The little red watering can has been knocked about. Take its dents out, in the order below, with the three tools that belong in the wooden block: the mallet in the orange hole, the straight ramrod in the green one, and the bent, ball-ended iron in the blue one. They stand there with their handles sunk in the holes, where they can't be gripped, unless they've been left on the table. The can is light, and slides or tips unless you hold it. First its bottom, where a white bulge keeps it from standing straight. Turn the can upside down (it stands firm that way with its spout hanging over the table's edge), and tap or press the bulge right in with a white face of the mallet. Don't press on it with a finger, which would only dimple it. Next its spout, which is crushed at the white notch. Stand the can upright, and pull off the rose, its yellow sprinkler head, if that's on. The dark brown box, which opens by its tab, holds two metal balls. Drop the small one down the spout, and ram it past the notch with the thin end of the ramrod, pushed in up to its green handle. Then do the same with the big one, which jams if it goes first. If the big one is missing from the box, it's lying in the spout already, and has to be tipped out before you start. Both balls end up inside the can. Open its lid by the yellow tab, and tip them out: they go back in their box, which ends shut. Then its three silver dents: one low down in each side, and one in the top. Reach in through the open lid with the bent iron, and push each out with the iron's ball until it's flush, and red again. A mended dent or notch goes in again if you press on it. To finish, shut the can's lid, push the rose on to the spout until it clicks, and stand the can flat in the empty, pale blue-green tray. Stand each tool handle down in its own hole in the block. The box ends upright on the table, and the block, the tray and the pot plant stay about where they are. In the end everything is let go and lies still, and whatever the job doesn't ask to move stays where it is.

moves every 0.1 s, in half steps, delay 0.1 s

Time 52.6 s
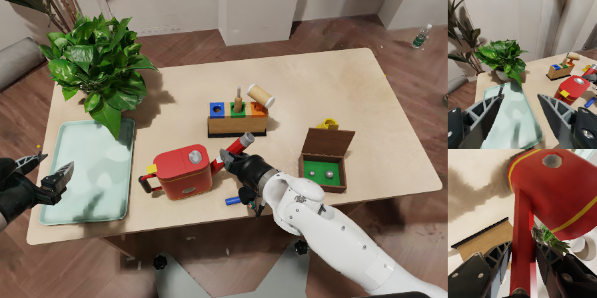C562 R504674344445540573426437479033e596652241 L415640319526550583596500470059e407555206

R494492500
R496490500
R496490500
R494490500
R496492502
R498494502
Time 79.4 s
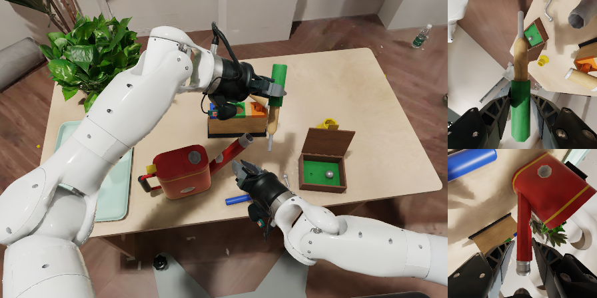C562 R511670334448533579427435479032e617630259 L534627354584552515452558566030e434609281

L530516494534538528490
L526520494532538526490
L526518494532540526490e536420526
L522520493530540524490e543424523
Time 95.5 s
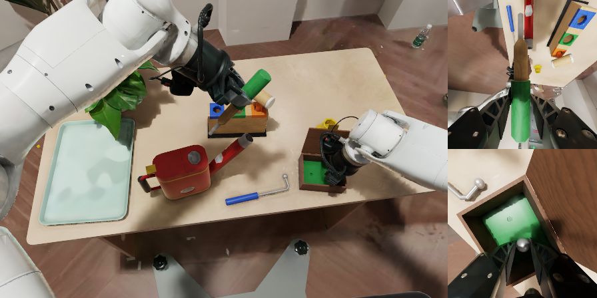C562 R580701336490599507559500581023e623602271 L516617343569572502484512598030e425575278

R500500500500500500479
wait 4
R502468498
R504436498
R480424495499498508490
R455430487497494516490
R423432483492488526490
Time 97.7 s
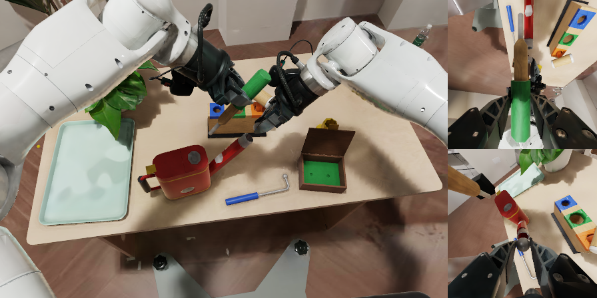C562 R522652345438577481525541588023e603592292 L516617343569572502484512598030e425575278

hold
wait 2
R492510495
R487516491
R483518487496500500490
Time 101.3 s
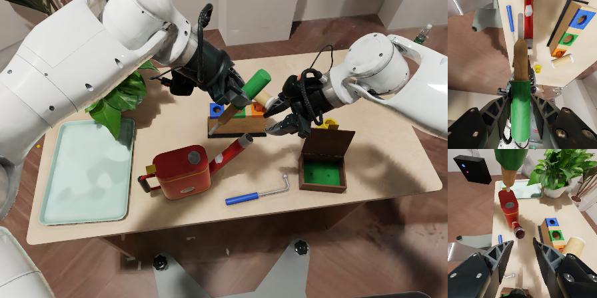C562 R527646345434575505502494600035e618588280 L516617344569572502484512598030e426575278

R500516470552478497500 L524508530
R496522464552480497500e538524448 L524512530
R495524460552480495500e533524450 L526512528
R493528457551480491500 L526514526
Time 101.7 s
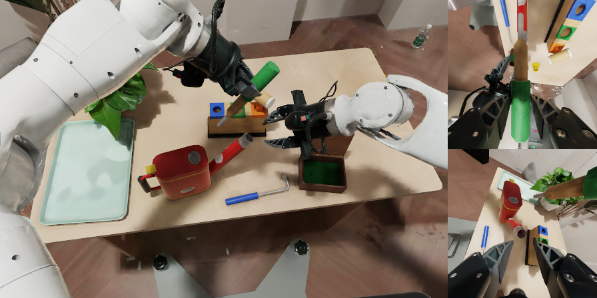C562 R527649340433570525486454588035e626591270 L521618349569572502485512598030e433575283

R493528455551482487500 L527516522
R491528455551482487500 L529518520
R491530457549482485500 L531520516498500502490
R491532459549484481500 L533520512
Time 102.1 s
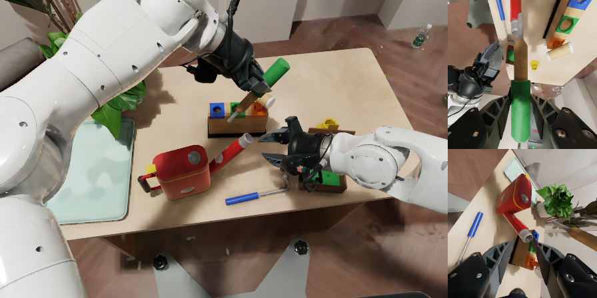C562 R525654333434562543470426560035e630593263 L527621354569572502485512598030e439576286

R488530465549486479500 L532522506
R484530467547488479500 L532524502
R480532477548488477500e487536515 L532524496
R473534482548488475500e478542527 L533522492
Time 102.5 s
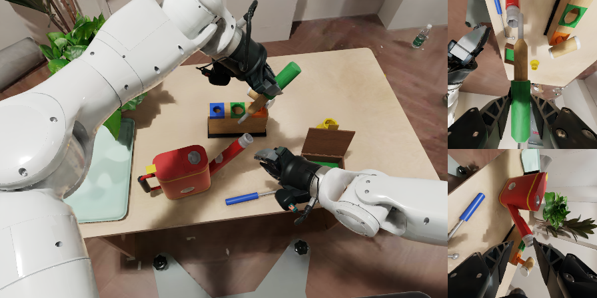C562 R523658329439551560452415524035e630597263 L534625355569573502485512598030e445578289

R468540496546492471500 L533522488
R463544508544494469500 L533522484
R452544525546492469500 L531522482498500498490
R446548534546494467500 L529522482
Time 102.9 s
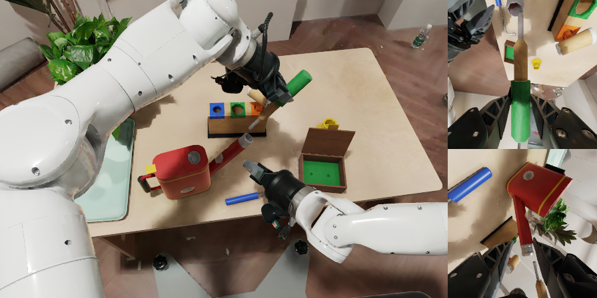C562 R517665330446539574434425491035e622605272 L540629353569573502484512598030e447580290

R462530522525496482500e449538537 L519514487
R480510501504496496500e488520503 L509506493
hold
R504502502
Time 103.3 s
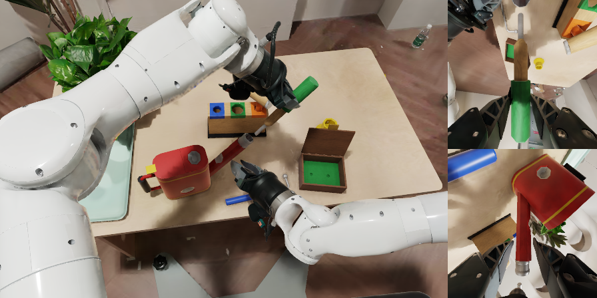C562 R511670334447534578427435479035e613611279 L544631351569572502484512598030e448582290

R504500502
R504500502
hold
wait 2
R493500518502500500522 L490504499500500502490
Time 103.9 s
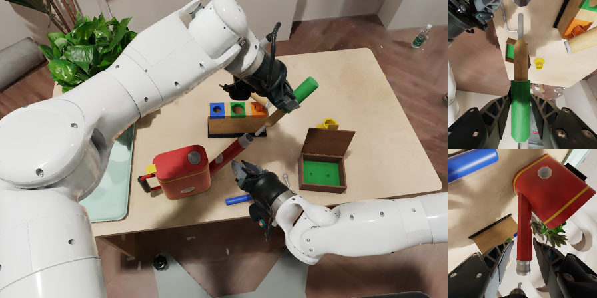C562 R511670334448534578427436479035e613611279 L544632351569572502484513598030e447582290

R484502531502500500522 L482508499500502504490
R485502521502500500512 L484506501
R485502517e492518497 L486508503
R485506519e492522497 L486510501
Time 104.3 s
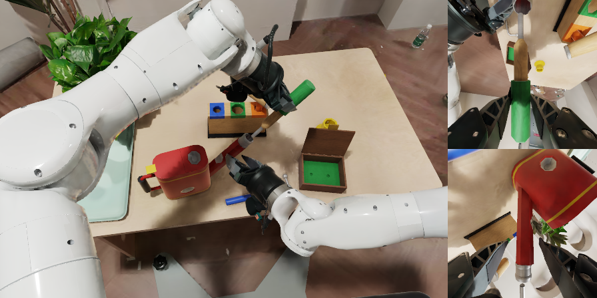C562 R509670338448533579426436478057e611612281 L542633351568573501485513598030e447582290

R487506521 L486514499
R489504509 L492510499
R489502507 L492508499
R489506509 L492508499
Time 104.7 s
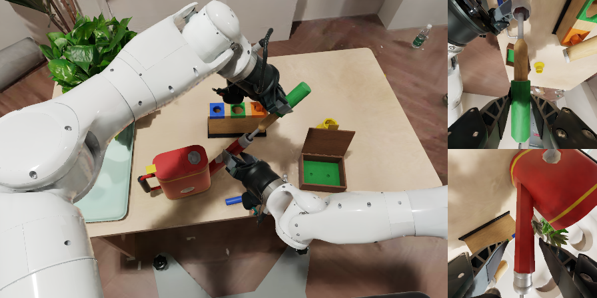C562 R507671342448533579426436478057e609614281 L540635350568573501485513598030e445583290

R489506511 L490510499
R489504509e494514498 L490510499
R489504509e494516496 L490510499
R491506507 L492508499
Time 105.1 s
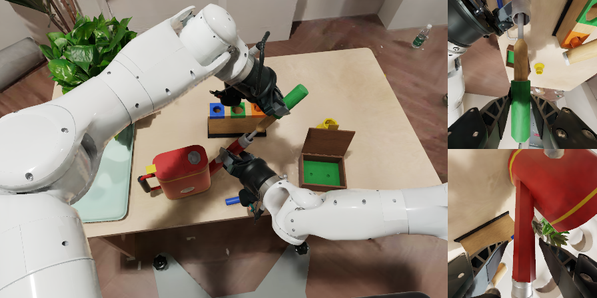C562 R506672344448533579426436478057e608616281 L539636350568573501485513598030e444584289

R494504504 L494506502
R496502500 L496502502
hold
hold
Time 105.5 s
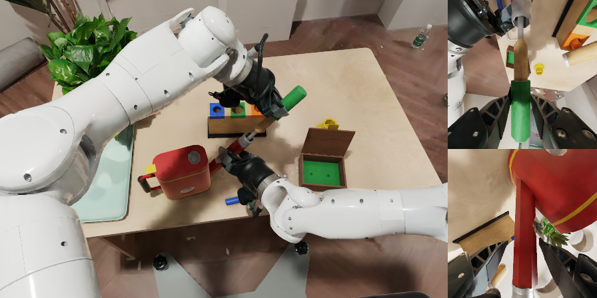C562 R505673345448533579426436478057e607617281 L538637350568573501485513598030e444584289

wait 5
R500500500500500500460 L496506500
R500500500500500500460 L490512497
R500500500500500500460 L488516495
R500500500500500500468 L488516495
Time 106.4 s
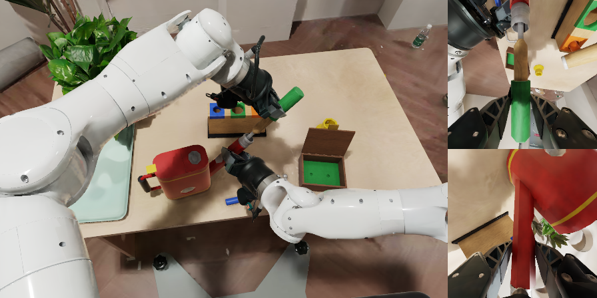C562 R505672345448532579427436478033e607617281 L537638350568573501485512598030e442584289

R500500500500500500468 L490516495
R500500500500500500468 L488516495
L488516495
L488516495
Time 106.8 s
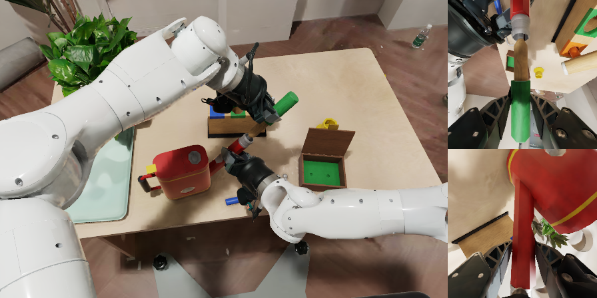C562 R505672345448532579427436478033e607617281 L534641349568573501485512598030e440586288

L490516495
L490516495
L488516495
L486520495
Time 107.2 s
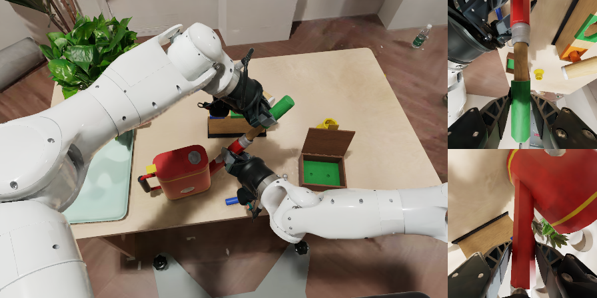C562 R505672345448532579427436478033e607617281 L533643348569573501486512598030e439587287

L484522497
L486518497
L488514495
Re503508492 L488516495
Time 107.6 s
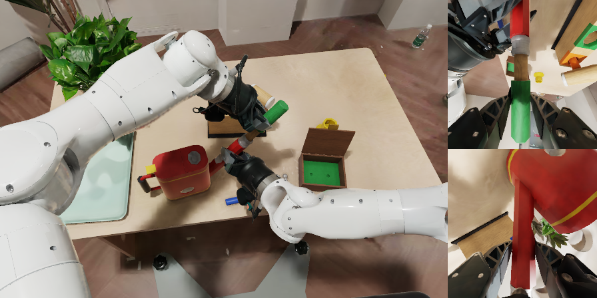C562 R504672345448532579427436478033e607617281 L530647347568573501485512598030e437588286

Re503508492 L488516495
L488516497
L484522495
L482526495
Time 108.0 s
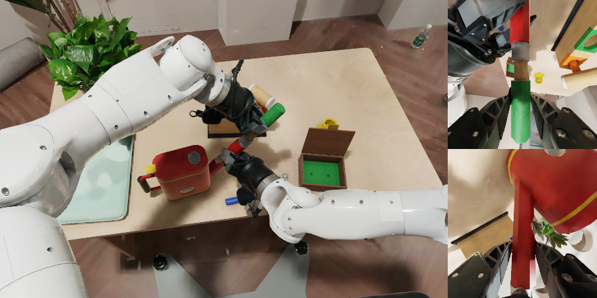C562 R504672345448532579427436478033e607618280 L528648347569573501486512598030e435589285

L482524495
L482522495
L484522497
L484520497
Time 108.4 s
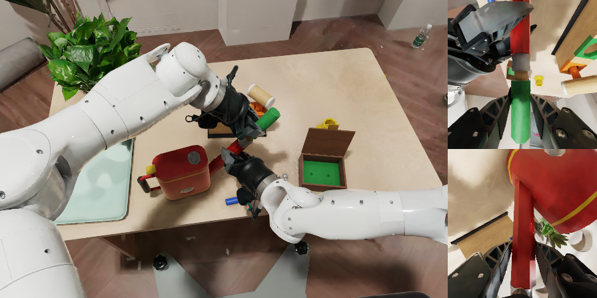C562 R504672345447532579427436478033e607618280 L526651346569572501486512598030e434590284

L484520497
L482526497
L478530497498498506490
L476530494498498506490
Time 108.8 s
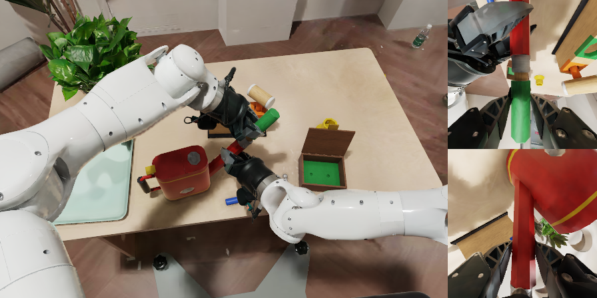C562 R504672345447532579427436477033e607618280 L525653346569572501486512598030e433590284

L488516497
L490512499
L490512499
L492512499
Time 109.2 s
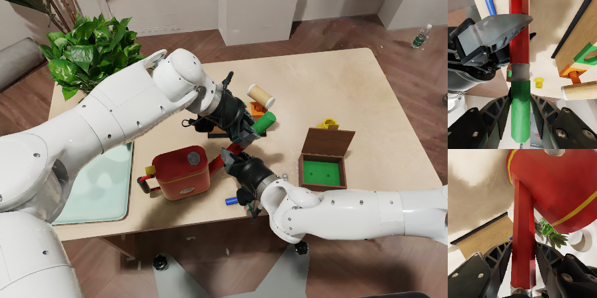C562 R504672345447532579427436477033e608618280 L524654345569573501486512598030e432591284

L492512499
L490512499
L490512499
L490512499
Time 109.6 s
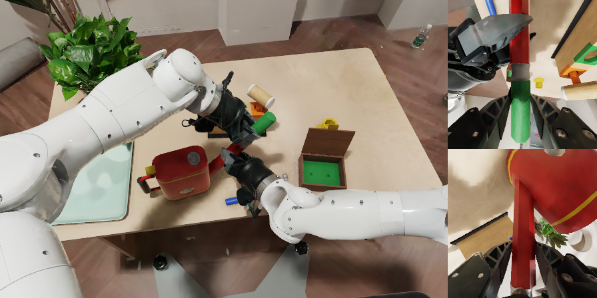C562 R504672345447532579427436477033e608618280 L524654345569573501486512598030e432591284

L490512499
L492512499
L490512499
L490512499
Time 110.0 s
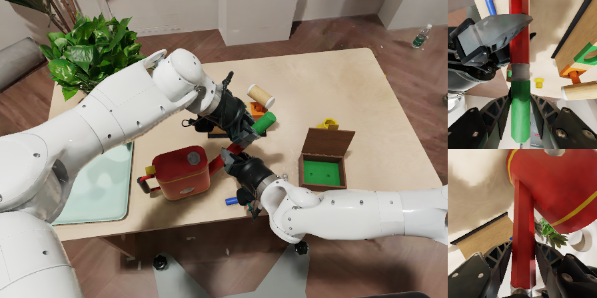C562 R504672345447532579427436477033e608618280 L524654345569573501486512598030e432591284

L492512499
L492512499
L490512499
L490512499
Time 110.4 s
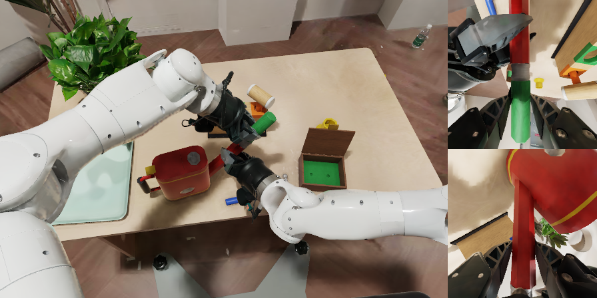C562 R504672345447532579427436477033e608618280 L524654345569573501486512598030e433591284

L490512499
L504496504
L518480507496498504490
L527466512
L535454512500500502490
L541450513
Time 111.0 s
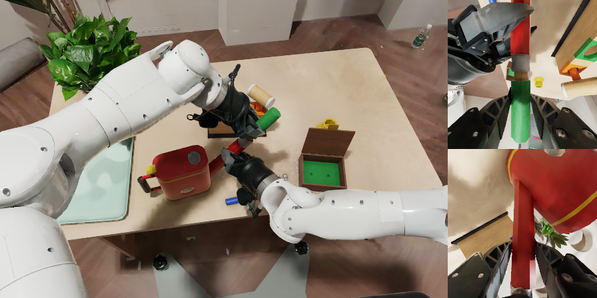C562 R504672345448532579427436478033e608618280 L527651347567574500485513598030e436589286

L547442515
L551436515
L551436515
L551434515
